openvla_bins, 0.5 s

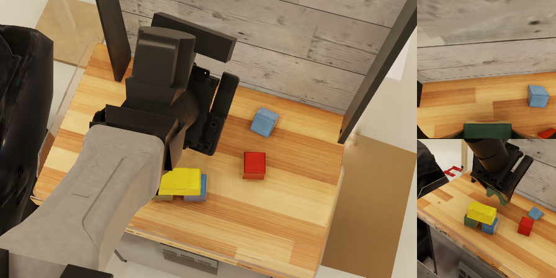R -29 -23 766, 24 -26 94, 93 35 -14, 61. Camera 753, 0 -36 -93

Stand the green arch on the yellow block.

128 130 125 128 126 122 191
